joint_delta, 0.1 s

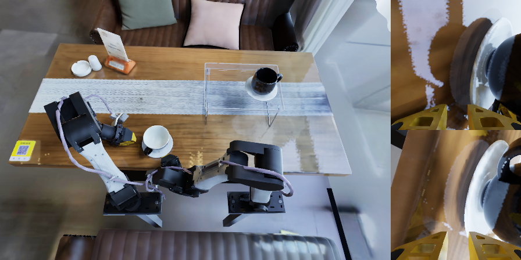R joints 82 101 38 11 40 -51, 156 109 29, 70 38 -61, 54 29 79, 15. L joints 32 119 66 -72 41 49, 250 259 27, -2 -79 -61, -3 -61 79, 15. Camera -152 22 873, 47 -3 -88, -1 -100 2

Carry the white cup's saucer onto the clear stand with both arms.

R483538507535489479500 L482509470528512483501
